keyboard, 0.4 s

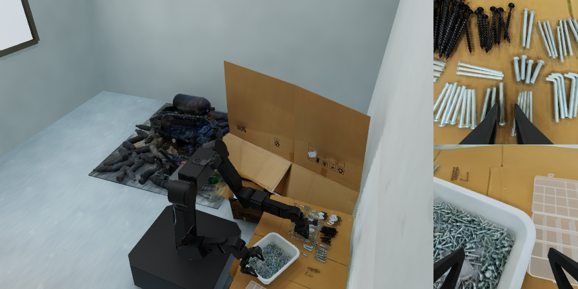R 214 1442 1028, 71 63 -30, -41 3 -91, 99. L 530 1523 1300, 48 85 -22, -39 -1 -92, 20. Camera 1546, 0 56 83, 100 0 0

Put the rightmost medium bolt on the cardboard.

L> r1 s1 x18
